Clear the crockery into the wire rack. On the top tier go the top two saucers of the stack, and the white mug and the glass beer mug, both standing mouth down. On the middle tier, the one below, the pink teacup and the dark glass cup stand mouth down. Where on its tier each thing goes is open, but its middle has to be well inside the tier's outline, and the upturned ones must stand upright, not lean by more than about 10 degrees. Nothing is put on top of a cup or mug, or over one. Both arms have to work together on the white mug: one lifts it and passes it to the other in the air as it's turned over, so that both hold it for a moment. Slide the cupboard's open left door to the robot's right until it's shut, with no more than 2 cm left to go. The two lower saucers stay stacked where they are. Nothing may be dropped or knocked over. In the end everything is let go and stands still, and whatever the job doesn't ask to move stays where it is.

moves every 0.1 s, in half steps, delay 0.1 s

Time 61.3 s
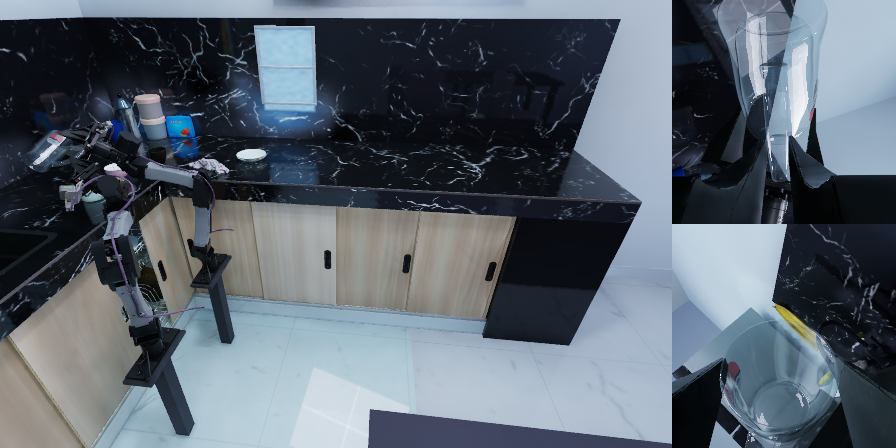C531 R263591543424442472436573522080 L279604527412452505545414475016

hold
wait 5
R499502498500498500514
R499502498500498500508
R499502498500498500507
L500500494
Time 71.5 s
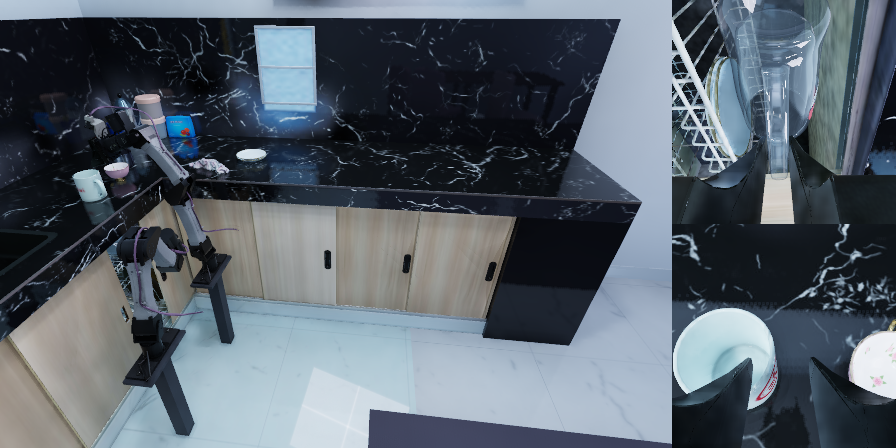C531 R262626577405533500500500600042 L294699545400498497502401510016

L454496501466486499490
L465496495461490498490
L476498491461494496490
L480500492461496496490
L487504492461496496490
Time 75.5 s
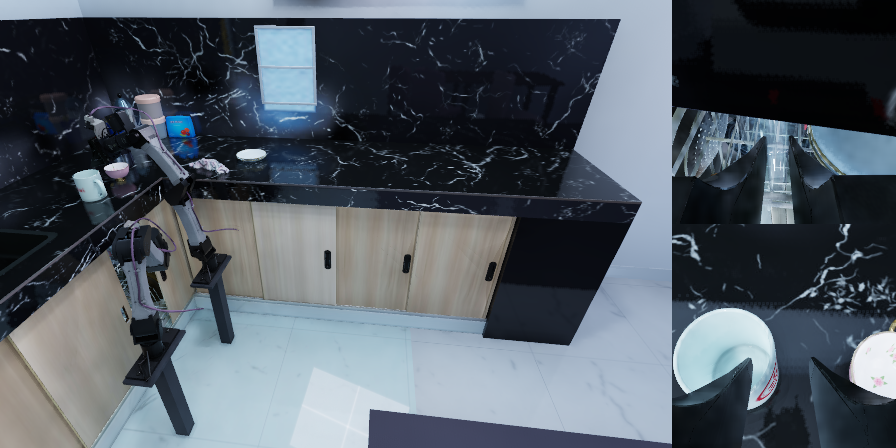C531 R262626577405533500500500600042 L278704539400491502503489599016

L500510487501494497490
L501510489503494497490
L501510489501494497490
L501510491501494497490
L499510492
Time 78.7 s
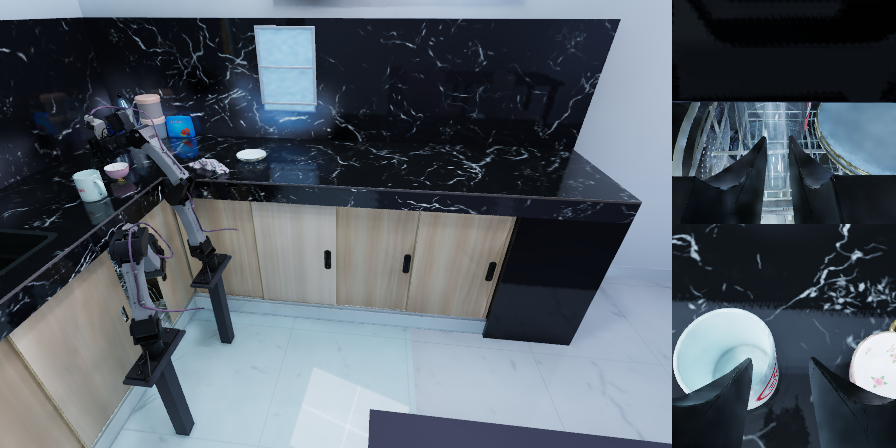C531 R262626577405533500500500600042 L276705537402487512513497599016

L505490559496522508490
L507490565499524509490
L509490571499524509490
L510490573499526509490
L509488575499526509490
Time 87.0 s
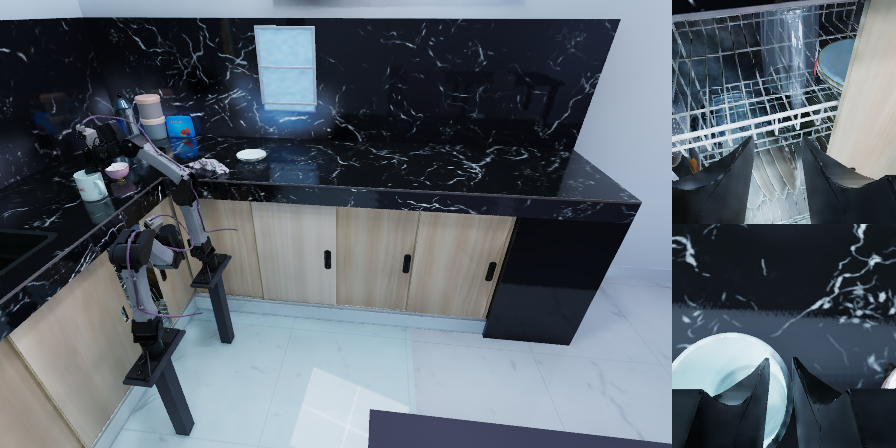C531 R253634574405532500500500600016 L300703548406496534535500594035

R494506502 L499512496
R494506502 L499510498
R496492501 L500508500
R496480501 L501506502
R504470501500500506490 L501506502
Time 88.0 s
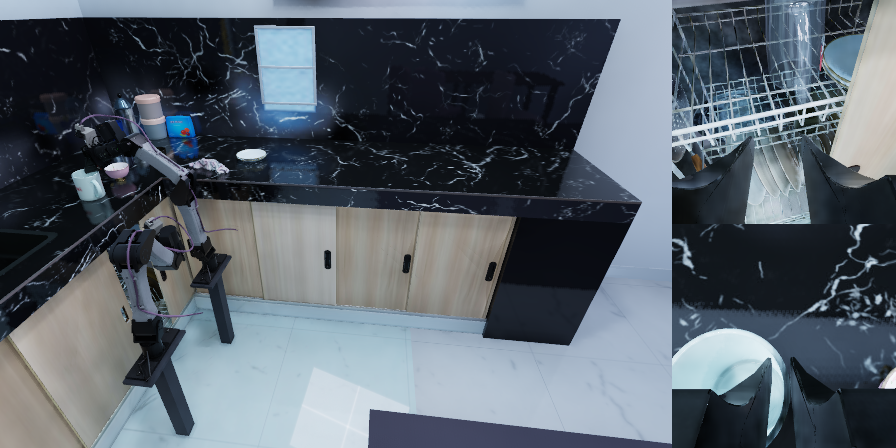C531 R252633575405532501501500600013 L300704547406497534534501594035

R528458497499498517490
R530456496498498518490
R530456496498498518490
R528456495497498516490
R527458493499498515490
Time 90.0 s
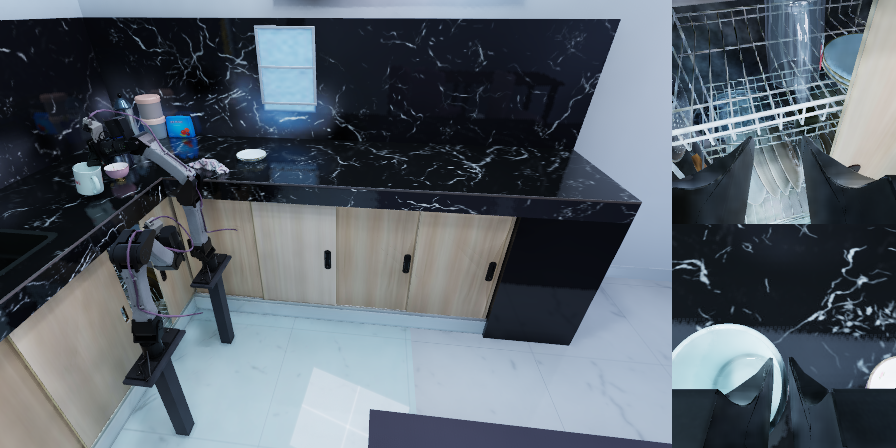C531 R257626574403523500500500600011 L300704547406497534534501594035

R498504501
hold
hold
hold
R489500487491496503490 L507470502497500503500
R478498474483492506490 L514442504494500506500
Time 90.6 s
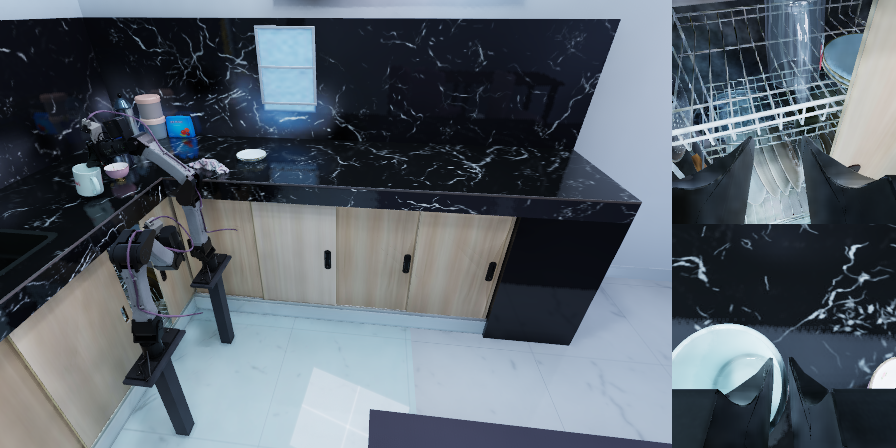C531 R257627574403523500500500600011 L300705547406497534534502594035

R469502464475490508490 L518410504492500509500
R464516457472488503490 L516382499495498510500
R464528449470484498490 L513372489497496510500
R469522445470484498490 L512382485495496510500
R467520441468482498490 L507388478493494511500
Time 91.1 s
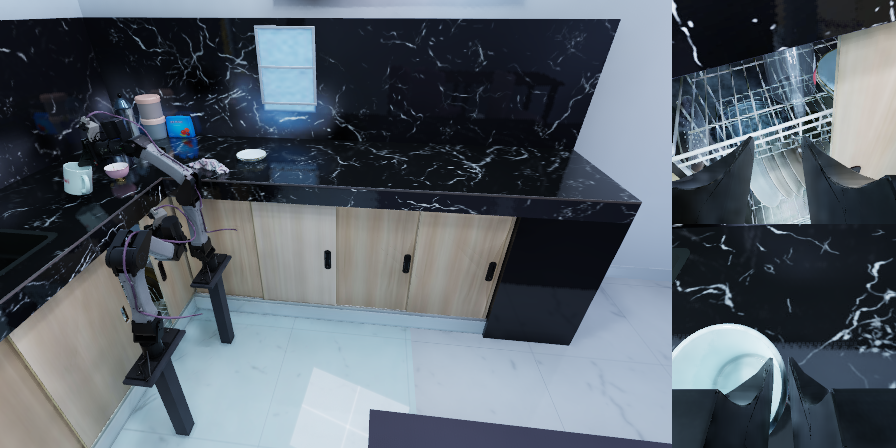C531 R251624569401515493495513599011 L304692549407496535535512593035

R467524439466482499490 L503390472491492510500
R469528445469482496490 L500398470491492510500
R472530444468482494490 L498392463492492509500
R476526443469482496490 L496392457488492508500
R479524444469482496490 L495396455490492508500
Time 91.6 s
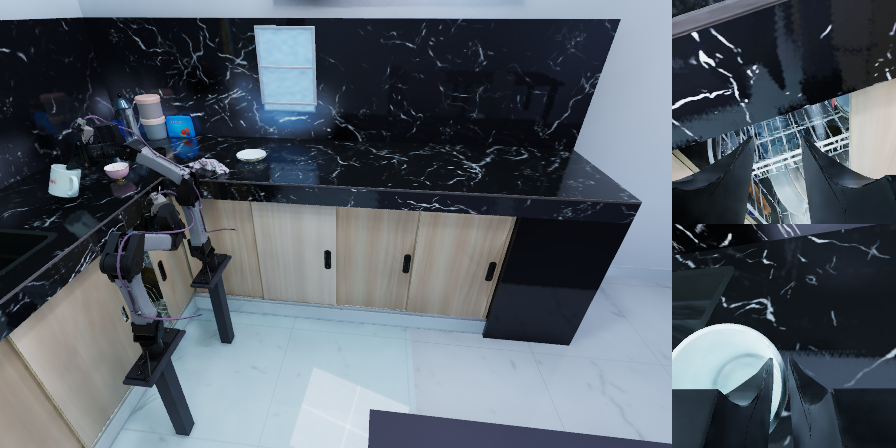C531 R246624561402508482485530594011 L305677545405494532530524592035

R480528441468480492490 L492392452492492507510
R481524439468478492490 L488396447488490508510
R483524443470480493490 L487406449490490508506
R484530442470480491490 L483406443485488507500
R484532442469480489490 L478408436482488508500
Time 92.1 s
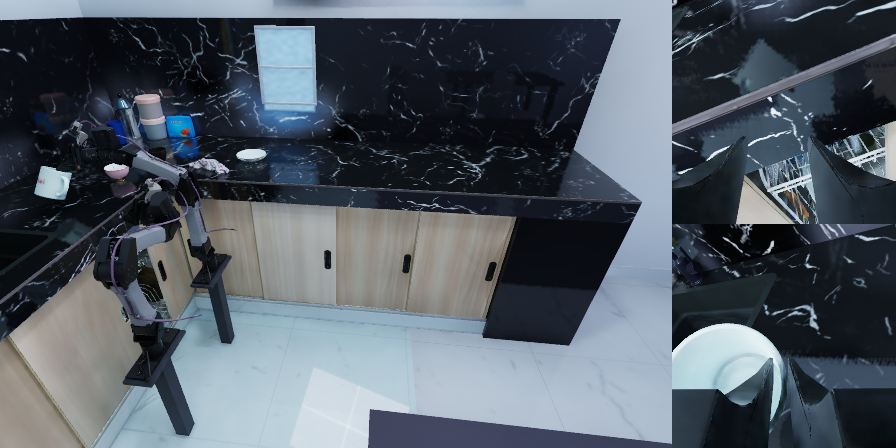C531 R242624552405502470474545585011 L304661538404493528524535590045

R488530445471480489490 L478410436485488507500
R491528444471478489490 L474408429484486508500
R491530444470478487490 L472410425482484508500
R491530444470478487490 L472414425479484507500
R494534439468476486490 L469416420473484507500
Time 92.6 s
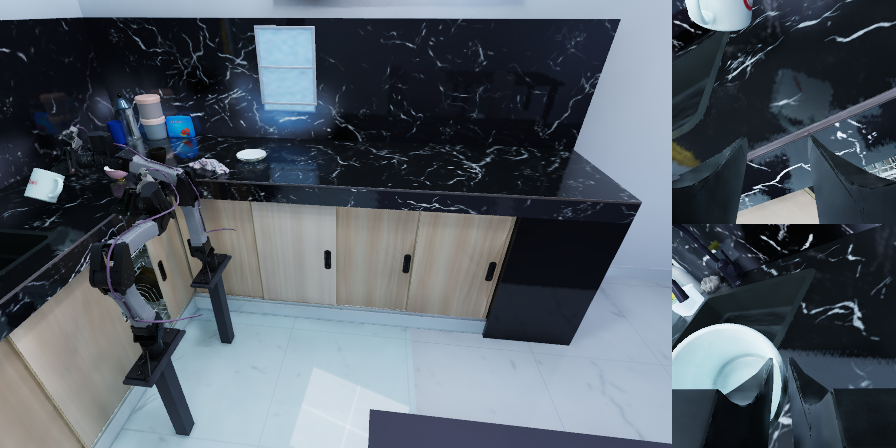C531 R240624542409496458464560572011 L300647527403493522515552584045

R495536436467474484490 L467416416471484508500
R498536446473478482490 L474428429481486506500
R502536442470476481490 L475432432477488508500
R503534440468474481490 L472436431468486507500
R507538432466470480490 L469440433460486507500
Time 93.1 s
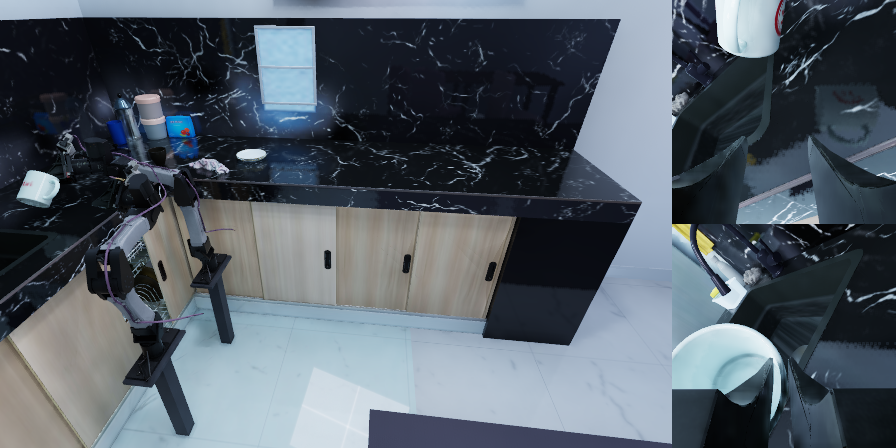C531 R240626533416490447457570557011 L296639518401494515507568573045

R510544429464468476490 L470440436463488508500
R514546434466468474490 L473448450465492508500
R512544443469470472490 L476456462466496505500
R512540454475476475490 L480462471472498505500
R506536466482484479490 L487466479487502505500
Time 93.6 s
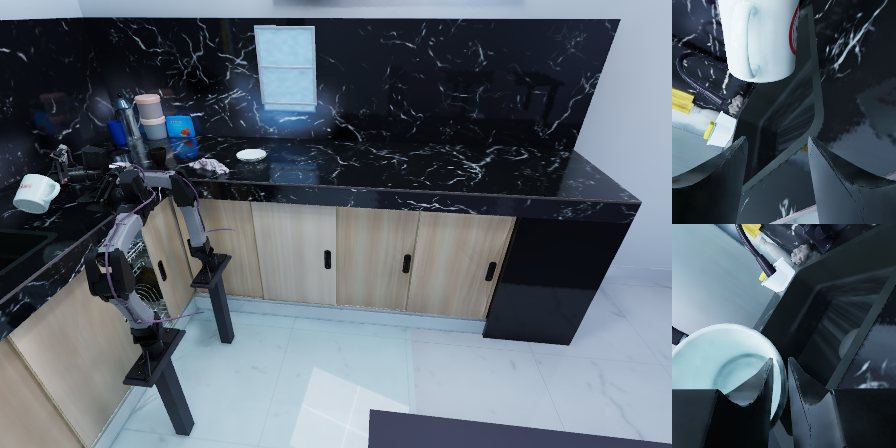C531 R243628522427483434452581533011 L290634510400495508500587550045

R505534471485486480490 L490470482491502505500
R502532476487488481490 L488472483491502505500
R502534476487488481490 L488474483491500503500
R502536474488488483490 L488474483491502503500
R502538474490490482490 L489474485492502503500
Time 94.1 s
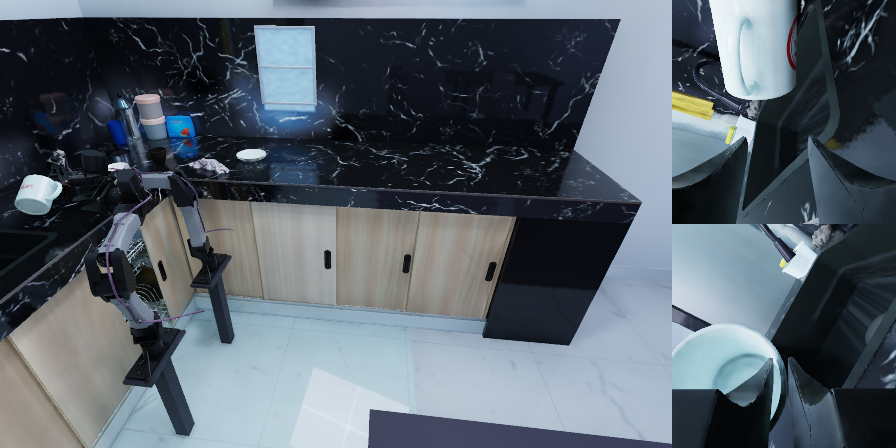C531 R246629518432481429453585523011 L288633509400496507499592539045

R500538475489490480490 L487474487493502504500
R497534480490492482490 L489474487
R495532485493496485490 L494476489
R492532490495498487490 L496478489
R492530490496500489490 L496478489
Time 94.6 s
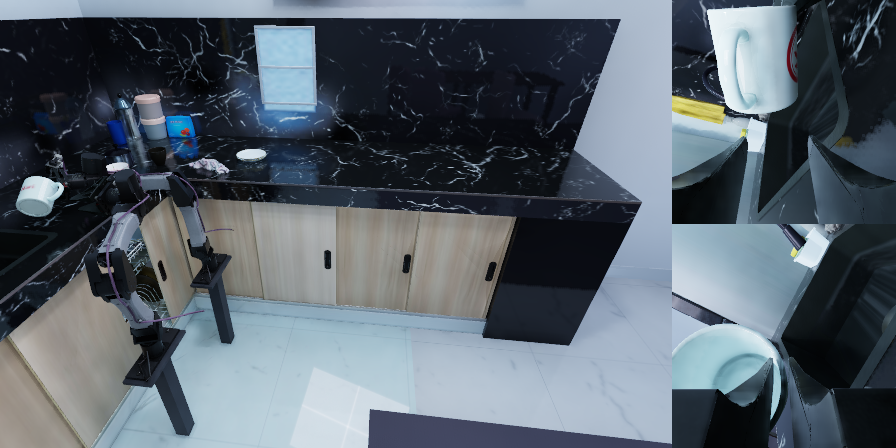C531 R247630515436481426455588517011 L287633508400496507499595532045

R492528490496500489490 L496478489505502503500
R491530492498500488490 L499480490505502503500
R492522494499502490490 L501484489505500503500
R491514499498502494490 L499490492
R494508500 L500494494
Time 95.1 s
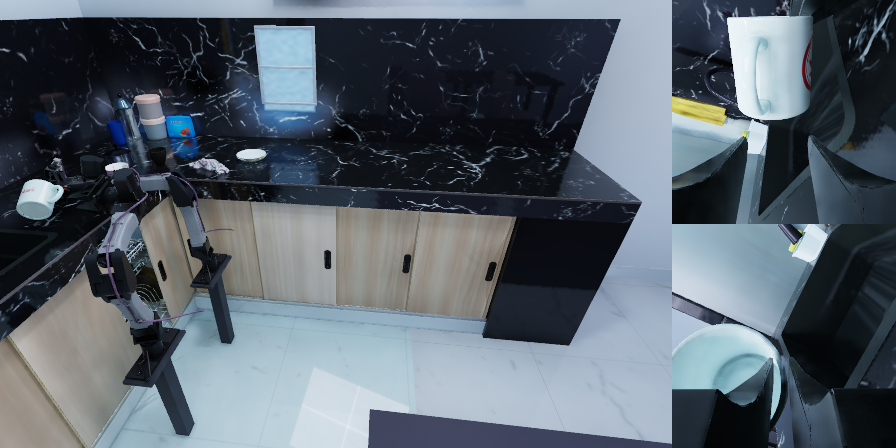C531 R247633514436482425458589515011 L286631507400495508498594533045

R494504502
R496500501
hold
hold
hold
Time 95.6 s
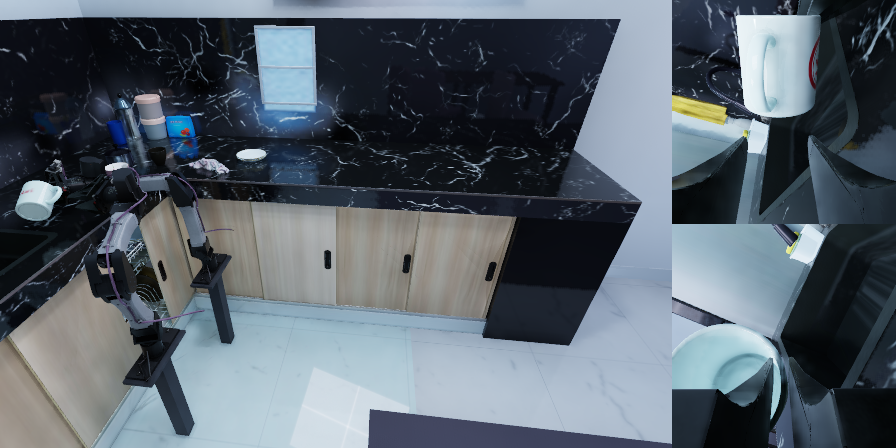C531 R246634514435483426460590515011 L286630507400495508498594533045

hold
L490494489505510490500
L477486476510520480500
L471476470529528473500
L471472476543532471500
L471488501540528480500
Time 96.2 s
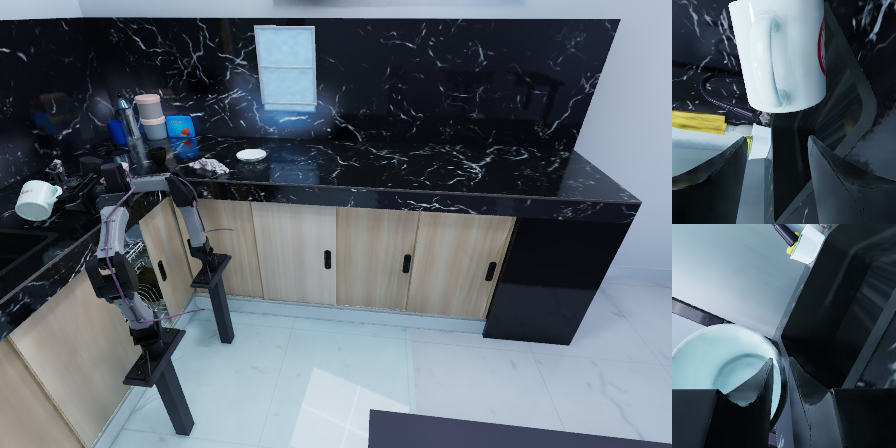C531 R246634514435483426459590515011 L282626498401508515512595529045

L468506530530520488500
L465524546512516492500
L464526542504510492500
L469522534502506493500
L475518527501504496500
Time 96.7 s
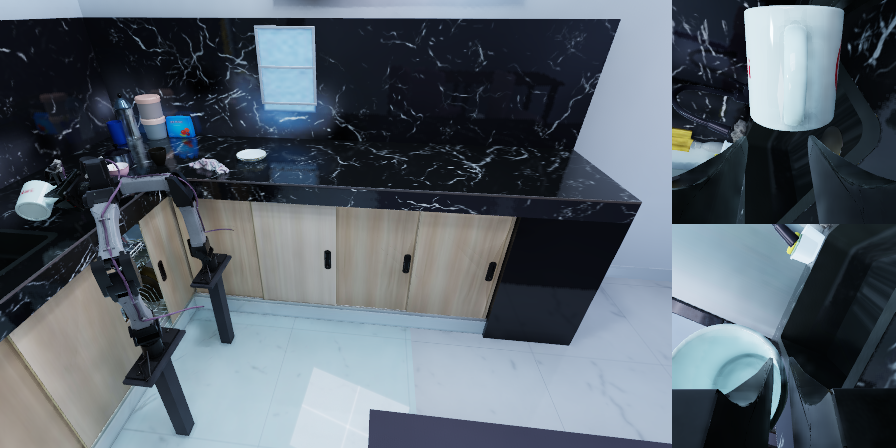C531 R246634514435483426459590515011 L276625499403509523518590539045

L479516524
L477516520
L481518519
L479520520
L479518520
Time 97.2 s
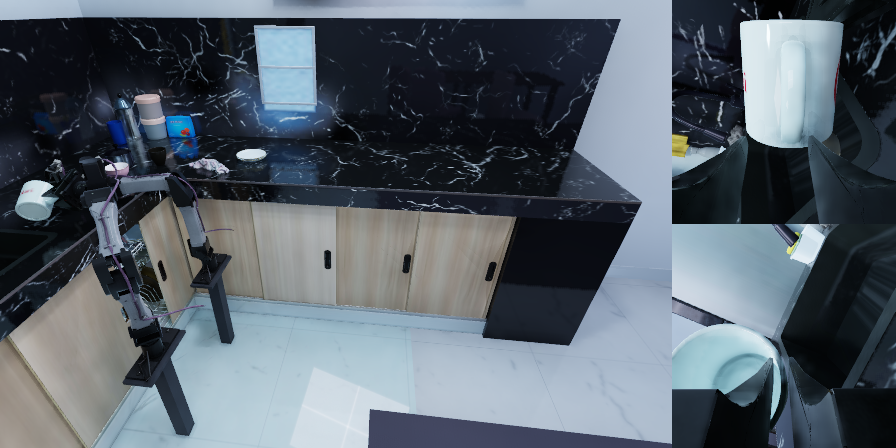C531 R246634514435483426459590515011 L273625501404509525519590540045

L480516517
L485516518
L488514515
L492512513
L491512511
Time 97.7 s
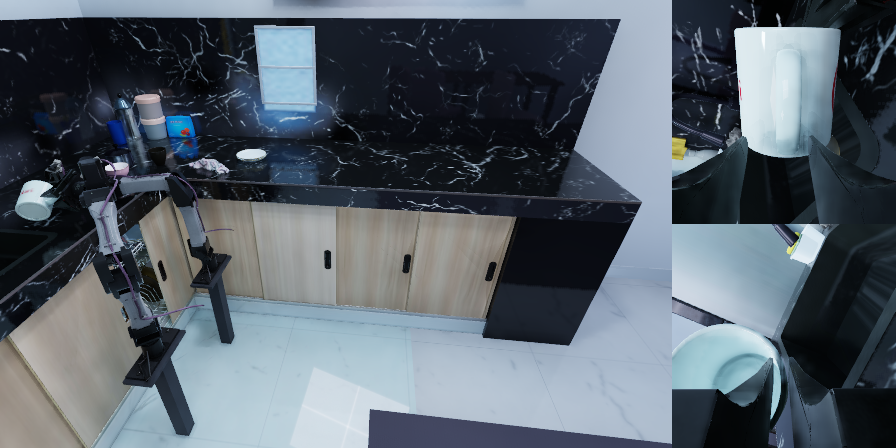C531 R246634514435483426459590515011 L272626502404510525519590540045

L491512511
L493512511499500496460
L496508506501500497460
L499504503502500499475
L500502500502500499484
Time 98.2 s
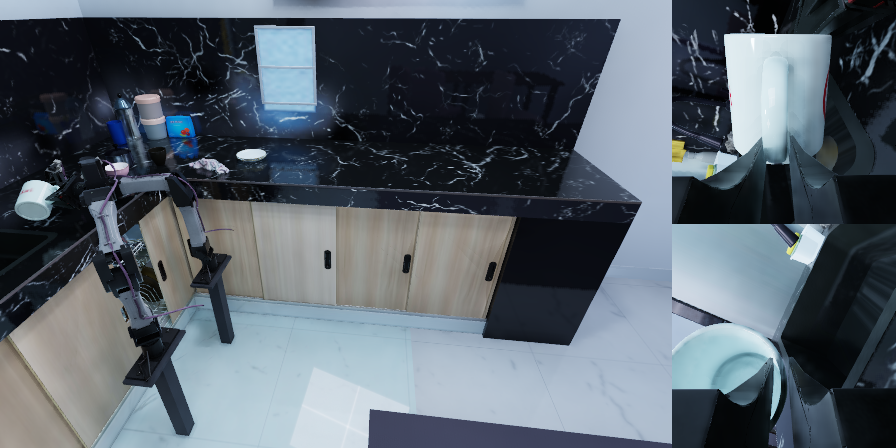C531 R246634514435483426459590515010 L271627503404511525520590538017

L500502500502500499484
L500502500502500499484
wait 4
R502500499500500500526
R500500500500500500526
R500502500502500499520
hold
L501496496
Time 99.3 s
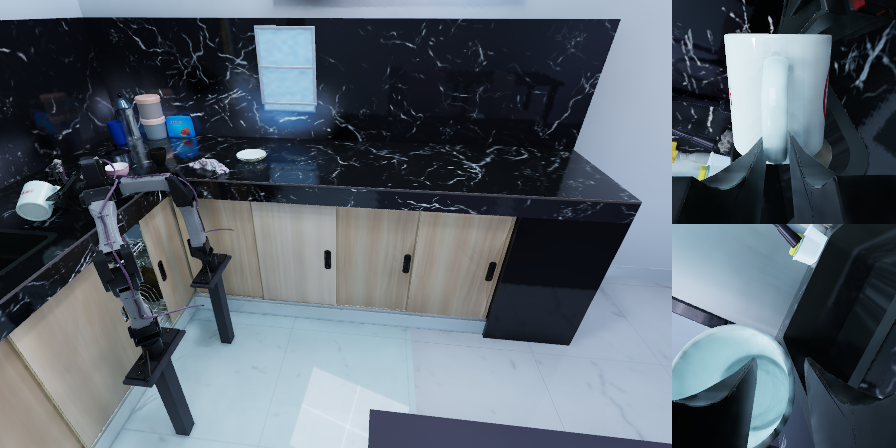C531 R246633514435482426459590514035 L270628504404511526521589541017

L503496495
L503496495
R503498516 L501496496
R504494530 L501496497
R506490542 L501498497
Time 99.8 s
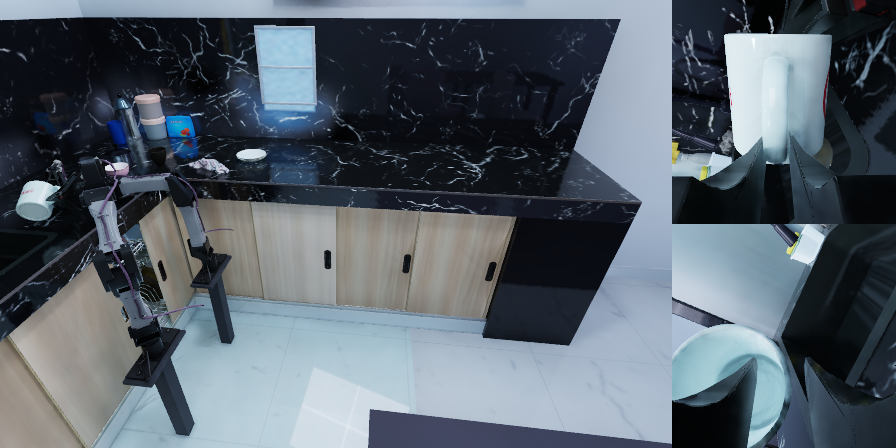C531 R246634514435483426460590515035 L270628504404511526521589540017

R509488550 L501498497
R515484550 L501498497
R519482549 L501498497
R505476559500508500506 L520500521501508502490
R490474571502518499506 L538500544501518504490
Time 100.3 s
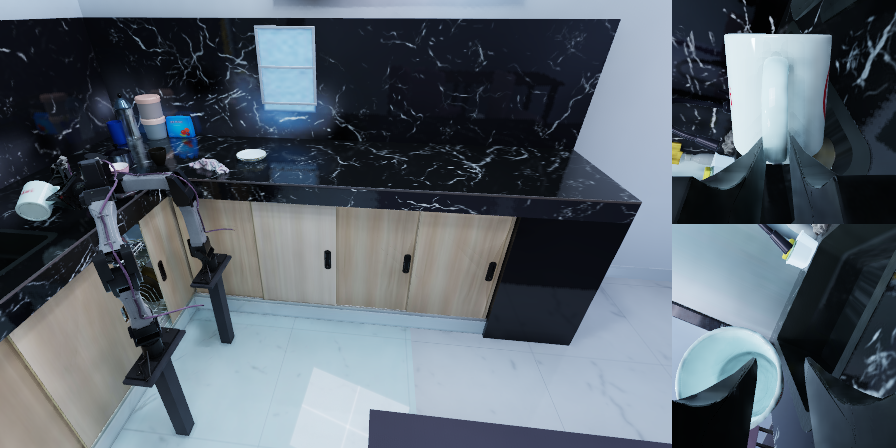C531 R245634524433484427460590516036 L270628504404512526521590538017

R480468577503526501500 L552498559504524505490
R479456581506530506500 L560494560507528508490
R478454584509534508500 L564490552507528508490
R478458586511534509500 L563492544507526508490
R484460584516534509500 L565492543506526506490
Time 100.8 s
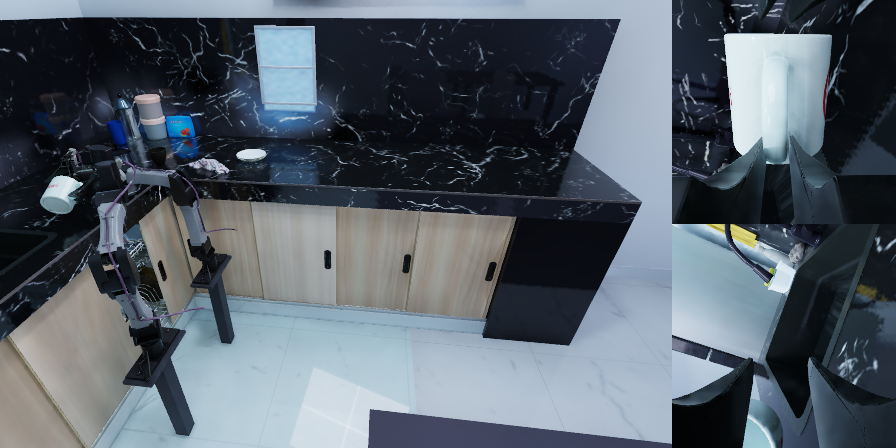C531 R241631538422490438468591525040 L281630518410509543525590535017

R489464580520534508500 L570496544506526506490
R492466577520532510500 L567498543506524506490
R500466570525530511500 L570502538506524504490
R507470565527530510500 L571504535506524504490
R512468559529528509500 L570504531506522504490
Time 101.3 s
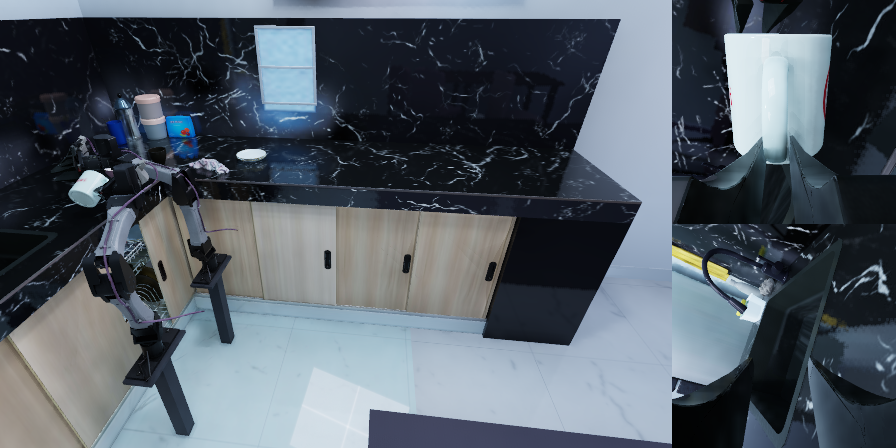C531 R240627552412497453475587542040 L297633530421505561529590531017

R517468556531528511500 L571508529506522504490
R522466554534526512500 L570512527506522504490
R523470549534524512500 L567514524505520503490
R523476549535526511500 L566522520504518501490
R522480547537526509500 L566528520504516501490
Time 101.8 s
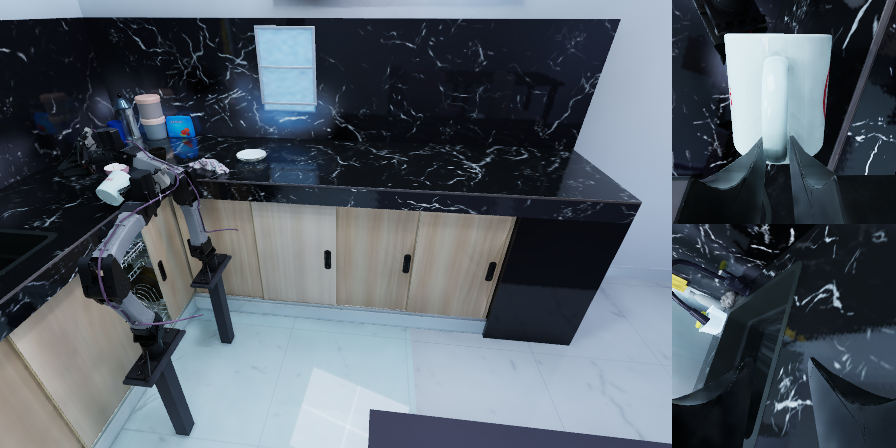C531 R242627559407505464482579558040 L310637537431502572532591528017

R519482544532524508500 L555526513503514501490
R515488550536526507500 L548536511500510500490
R512500555537528502500 L546544510500508500490
R510496549532524502500 L535532505
R507498552534526501500 L528542503498502501490
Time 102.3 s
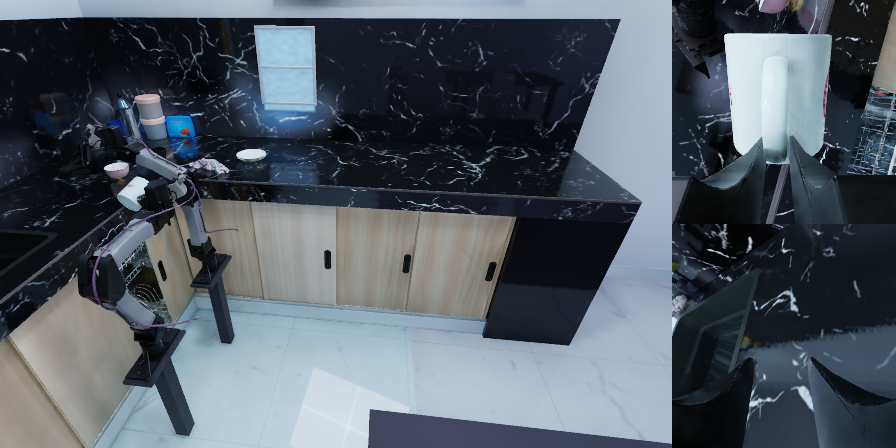C531 R244630565404514477492566574040 L322647542438503578533591523017

R505504558535526499500 L523552500496500501490
R503506552529524499500 L519546500
R501508552530524496500 L515554499492498503490
R500514557533524493500 L510556499492496503490
R499512553530522494500 L508556499492494503490
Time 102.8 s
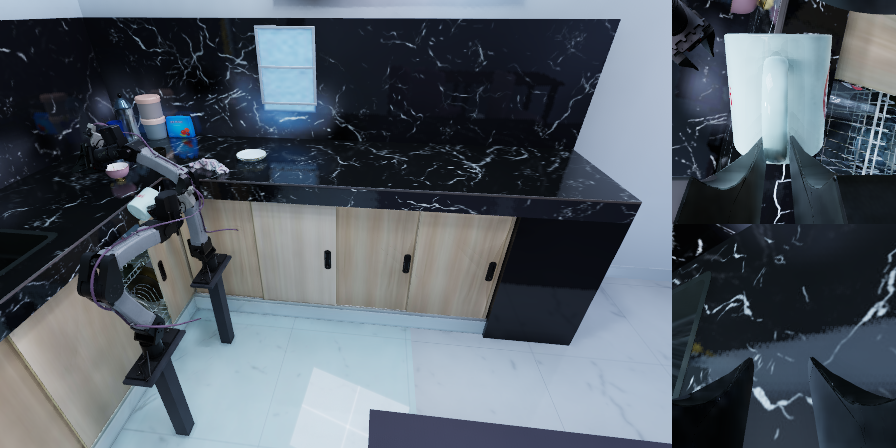C531 R245633573403521492504551586040 L326658544438505579532593519017

R501510552532522493500 L506564500489494504490
R507508552533522491500 L504572501487492505490
R508504548529520492500 L504572501485494505490
R511498545533520491500 L500578500484492508490
R515500544534520488500 L496578495486490509490
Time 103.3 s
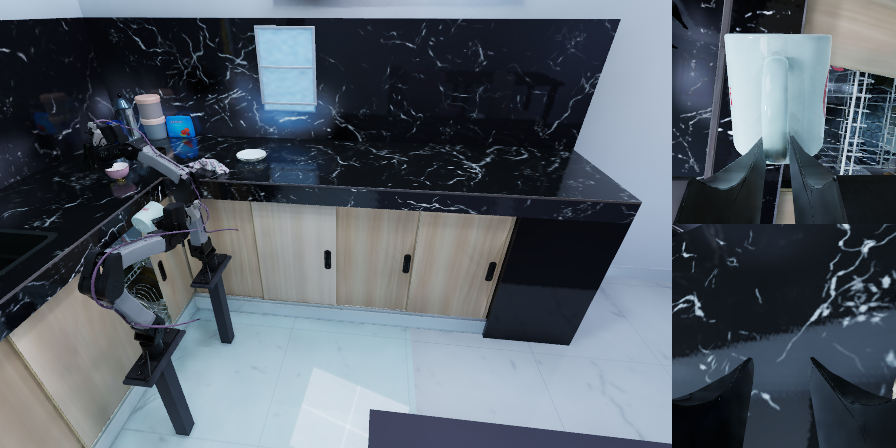C531 R248635581404526508517534593040 L327672543435510576529595512017

R511498539531518492500 L494566494486490509490
R514500542534518488500 L485570486482486510490
R520508542536518481500 L476568481483484512490
R514502535529514486500 L477554482486484509490
R518500534529514486500 L468550475485480511490
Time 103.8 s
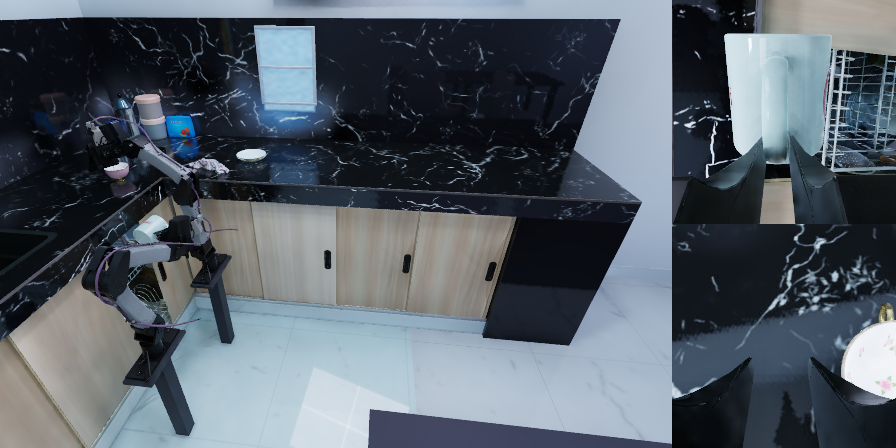C531 R254635587408532523528510595040 L325688541430514571522597503017

R522504533528514484500 L458542470487476513490
R523504530528514484500 L454540465487474513490
R513502525522512490500 L468530473487480511490
R512502523518510492500 L473522475490482508490
R515502520516508490500 L475516477494484506490
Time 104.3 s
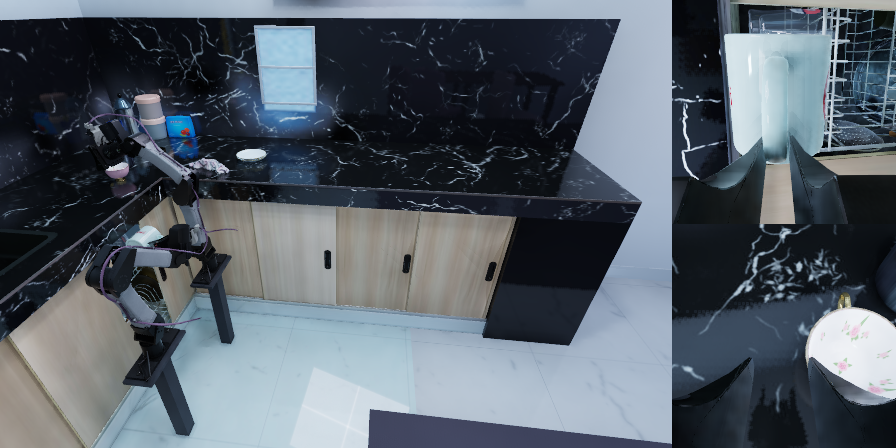C531 R259635590412536533533495594040 L319694537423513563517599500017

R517500518514508491500 L473518475494482506490
R516494516513508494500 L475518477492484507490
R513494513511506494500 L478516480492486507490
R511496513509506495500 L481514481494486506490
R506498513509506495500 L481514481494486506490
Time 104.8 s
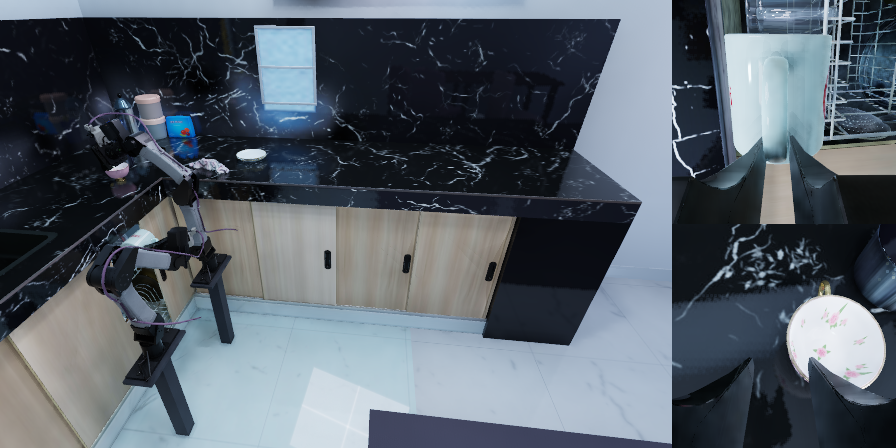C531 R263635592416538538535486593040 L315696534419512557514599499017

R506500511509506495500 L481516481493486504490
R503500509507506496500 L483514482493488504490
R499502509506504498500 L487512487495490504490
R496500508 L490510491495492504490
R496502506 L494508494494494502490
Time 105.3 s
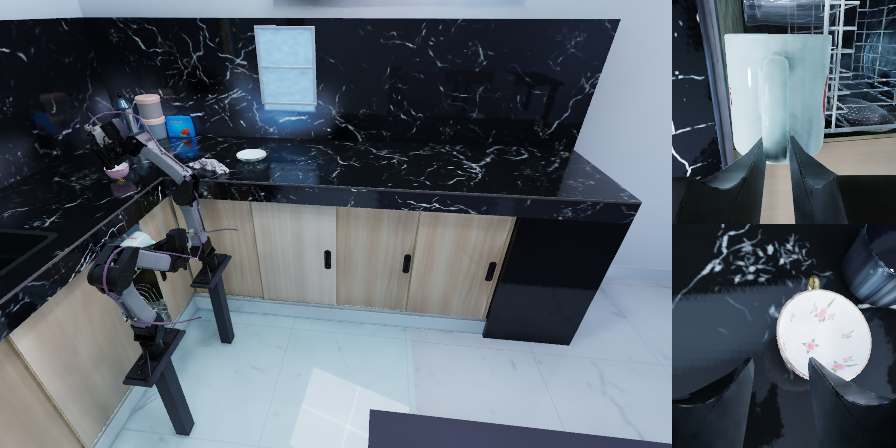C531 R265634593417538540536481591040 L313697532416511554512599498017

R496504506 L494508494496494501490
R496504506 L494508494496494501490
R496504506 L494508494496494501490
R497506503 L496506493498494501490
R497506503 L498504494
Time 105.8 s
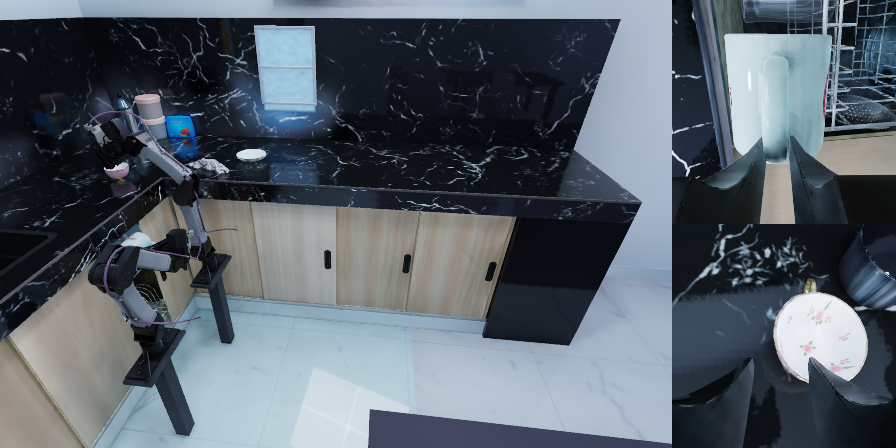C531 R264634593417537541536480591040 L313698532416511553512599497017

R496506501 L499502496
R496504501
R498504501
hold
hold
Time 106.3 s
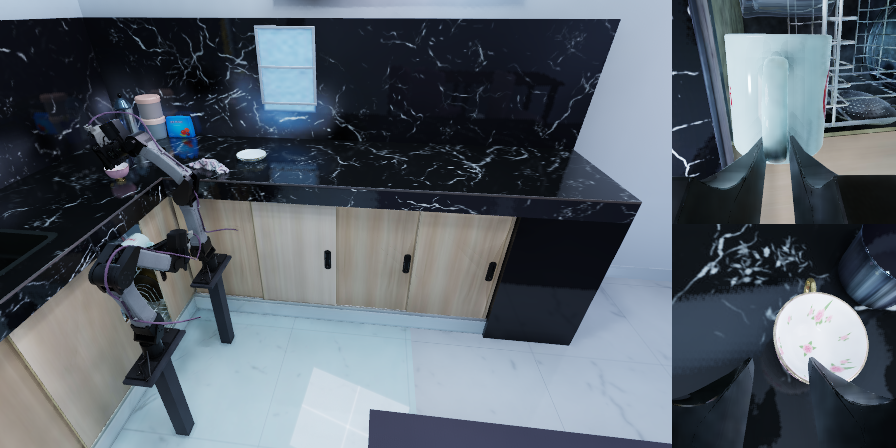C531 R264635593417538542537480591040 L312698531415511551511599496017

hold
hold
L484500501501496497490
L465498501503492495490
L457496504504492494490
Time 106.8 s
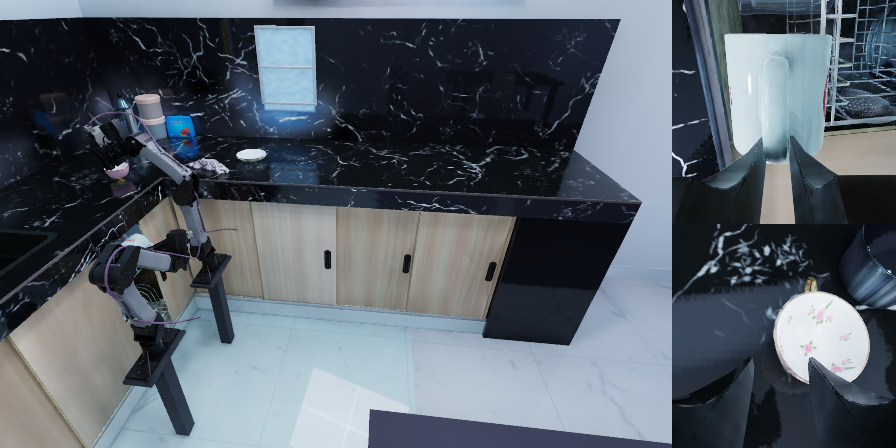C531 R264635593418538542537480591040 L311699530414512549512599496017

L462488513508496493490
L469482521510498492490
L471476527512500492490
L474474528515498493490
L472476529513498494490
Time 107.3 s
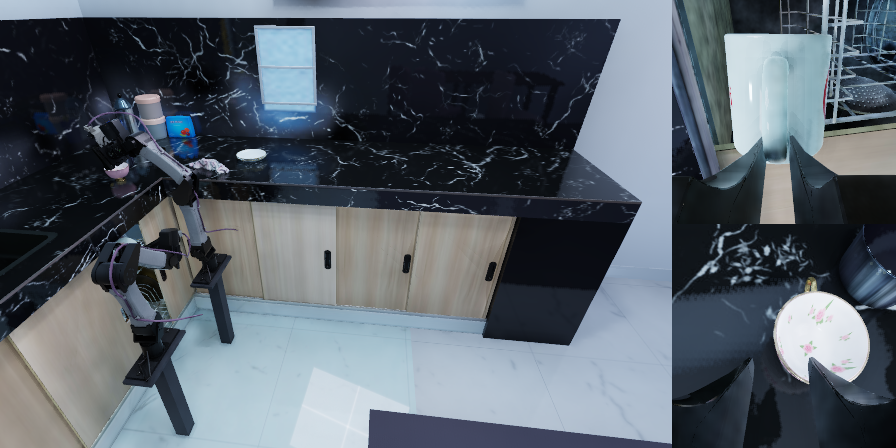C531 R264635593418538542537480591040 L302700529410515542515599496017

L472478531509498495490
L469480527507496496490
L469478527505494496490
L470480529501494497490
L468480530495494497490
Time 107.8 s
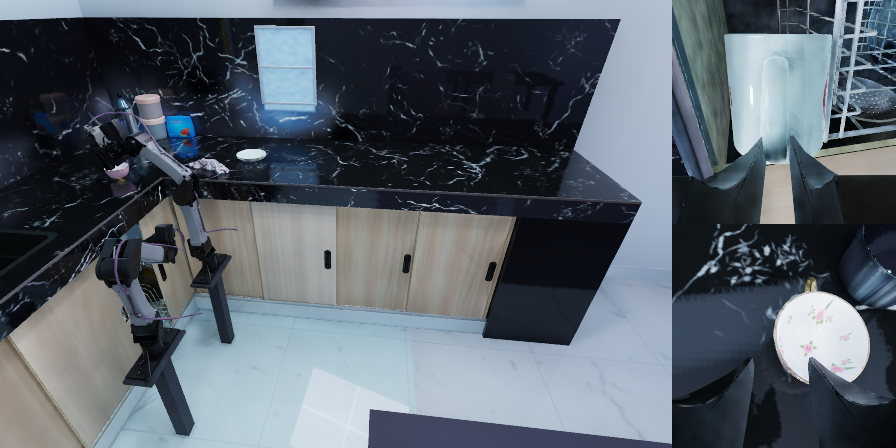C531 R264635593418538542537480591040 L296700532409518537518598496017

L468480530487492500490
L472480531482494504490
L476478529479494505490
L482476523473496507490
L484472520472496510490
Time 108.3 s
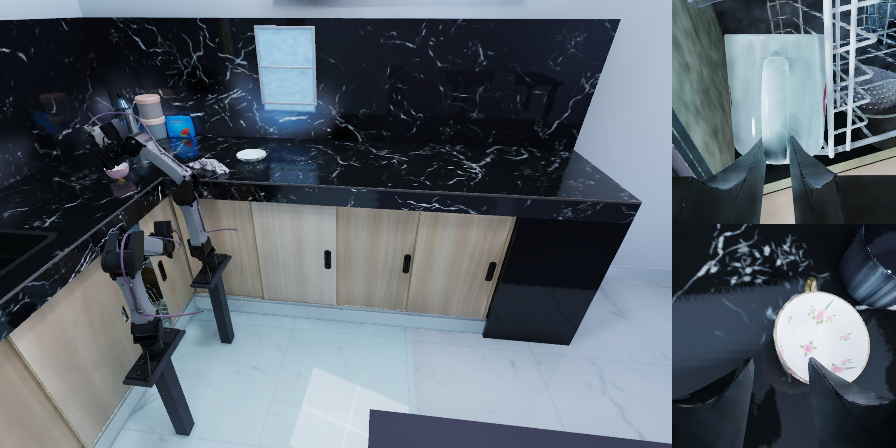C531 R264635593418538542537480591040 L290702536407525528520596479017

L487468517472496512490
L487468513470496512490
L489470510470494512490
L490468508470494512490
L489468506472494512490
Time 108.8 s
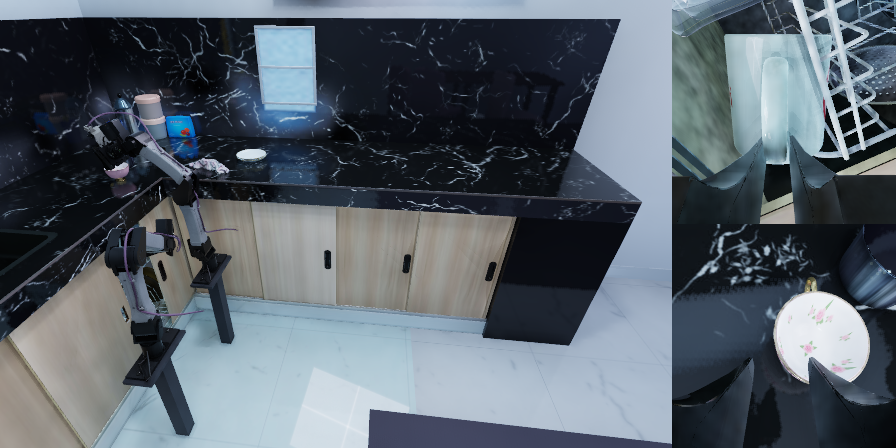C531 R264635593418538542537480591040 L288703538407528522517589458017

L489466504474494511490
L486464503477494512490
L484464503477494512490
L482464502477494512490
L480466503476492510490
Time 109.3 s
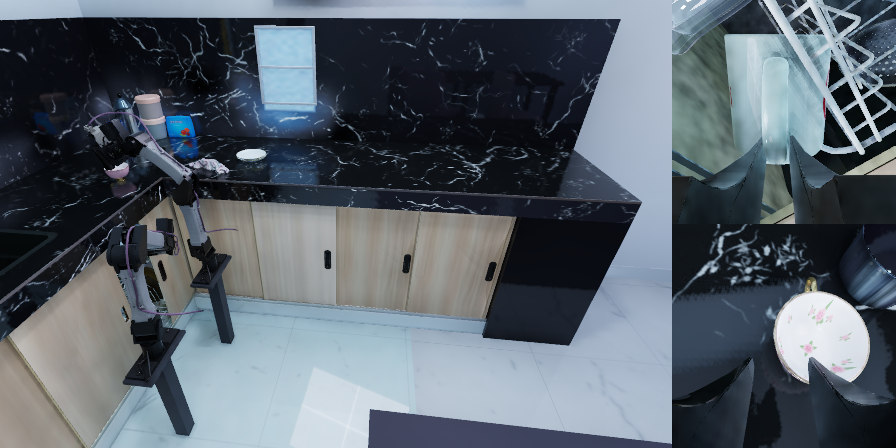C531 R264635593418538542537480591040 L286703538406529517515582444017

L484466501482492510490
L491466503492494509490
L494466502499496509490
L496466501501496508490
L496466501501494508490
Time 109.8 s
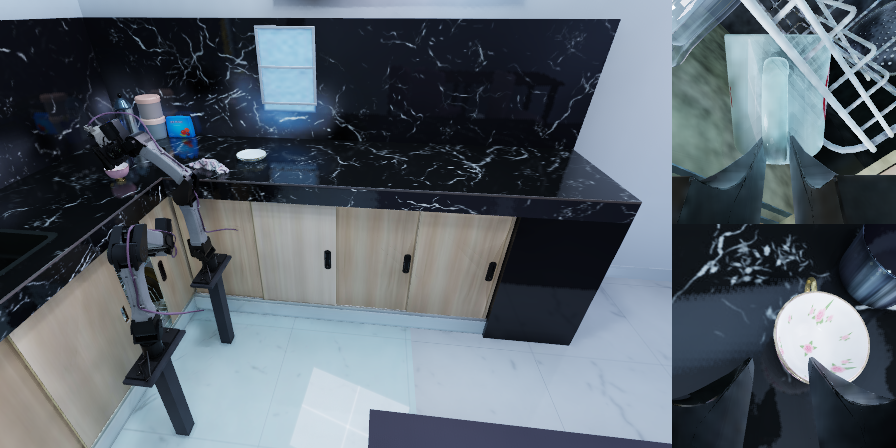C531 R264635593418538542537480591040 L285703538405529514514576436017

L496466501503494508490
L496470501503496508490
L499484498
L499492498
L500496500
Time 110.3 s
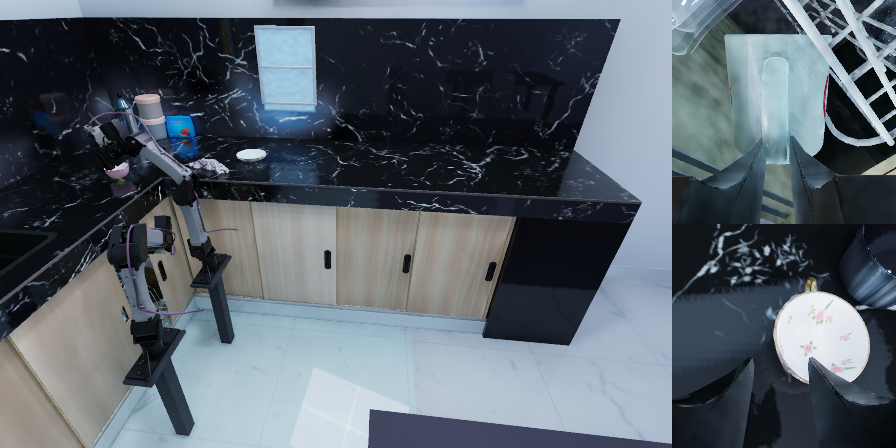C531 R264635593418538542537480591040 L284699539404526512513576436017

hold
hold
L491498499494498500490
L481500500483498499490
L475500500474498498490
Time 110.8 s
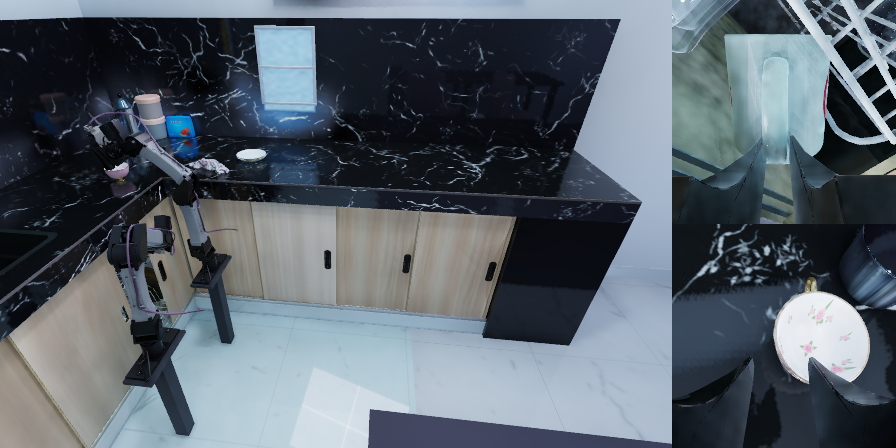C531 R264635593418538542537480591040 L283698538404525510513575435017

L473506501468498498490
L478514503463500498490
L481516506463502496490
L484516508461504496490
L484514508462504494490
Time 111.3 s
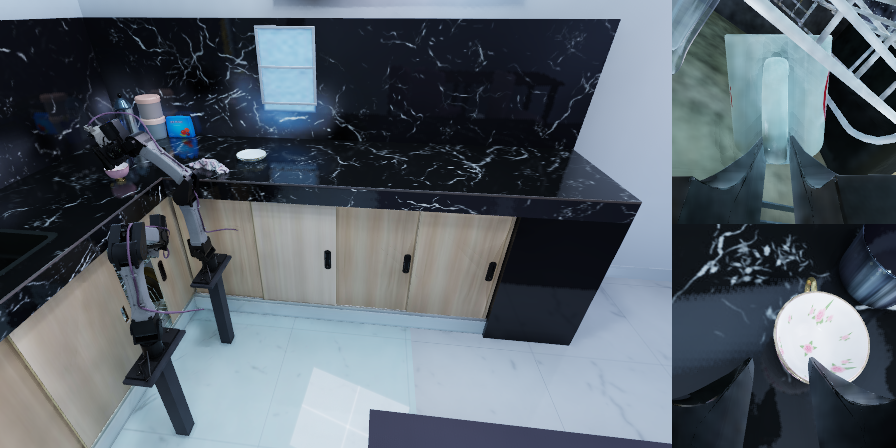C531 R264635593418538542537480591040 L278699538404528504514561422017

L485514507458506493490
L486516509455506492490
L486520509453508491490
L487522506452508489490
L489522504456508488490
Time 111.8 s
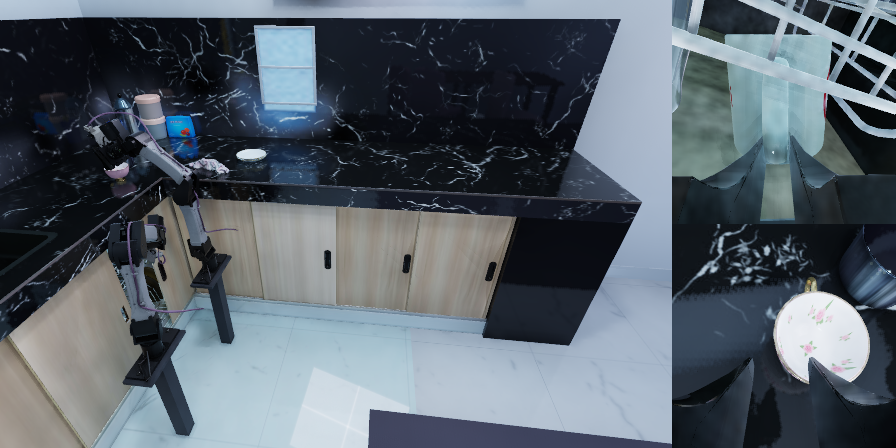C531 R264635593418538542537480591040 L275700538405531497514536408017

L491520503463508489490
L495518504470506491490
L497520503472506493490
L497520503476504491490
L496520501476504491490
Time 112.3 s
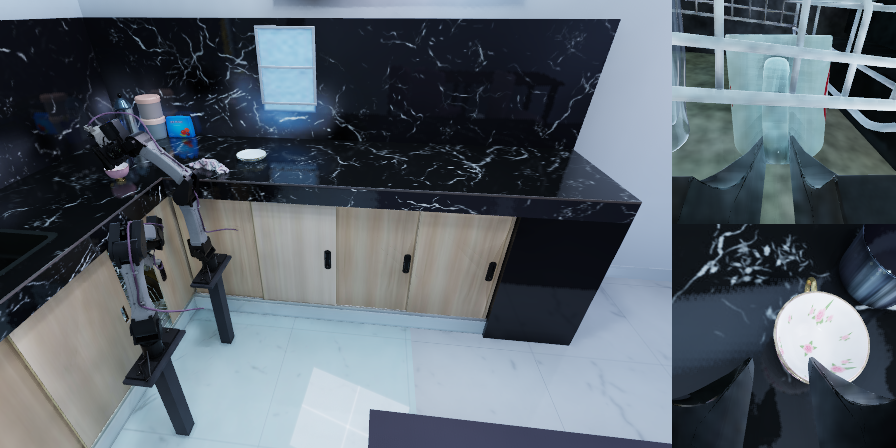C531 R264635593418538542537480591040 L274702538407535493512514402017

L498516501485502494490
L499512503490502497490
L501510502495500497490
L500510500
L500514500
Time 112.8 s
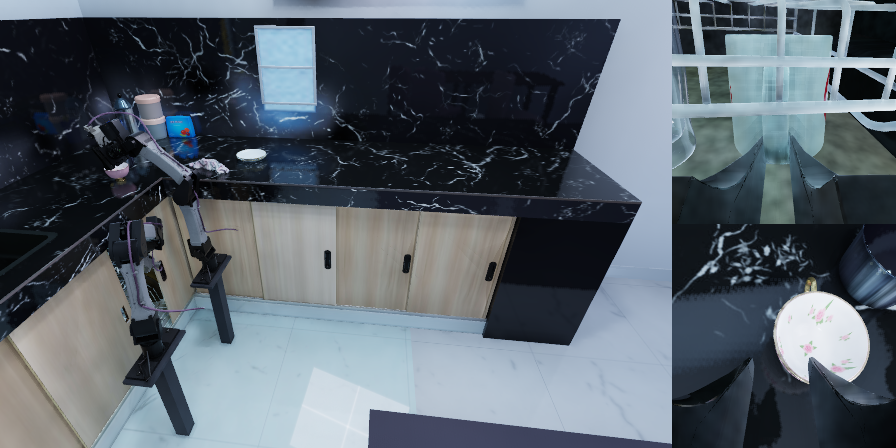C531 R264635593418538542537480591040 L274703538407536492511506401017

L500520500
L500520500
L500520500
L501516497
L501514497
